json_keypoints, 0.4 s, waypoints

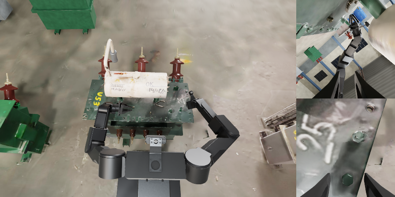R 534 -318 -6, 35 17 -92, 34 -94 -4, 50. L 425 163 114, 5 -98 -19, 75 -8 66, 22. Camera -93 44 1251, 47 -1 -88, 2 -100 2
{"right": {"points": [491.5, -337.8, 104.8, 522.3, -284.8, -4.1, 545.8, -350.3, -7.1]}, "left": {"points": [418.5, 281.2, 136.3, 440.7, 161.7, 127.6, 409.4, 165.3, 100.0]}}

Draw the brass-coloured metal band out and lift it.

{"right": {"points": [492.6, -338.3, 106.6, 523.5, -285.0, -2.1, 547.2, -350.7, -5.1]}, "left": {"points": [420.3, 247.3, 131.7, 444.4, 127.8, 131.5, 412.5, 129.0, 103.7]}}
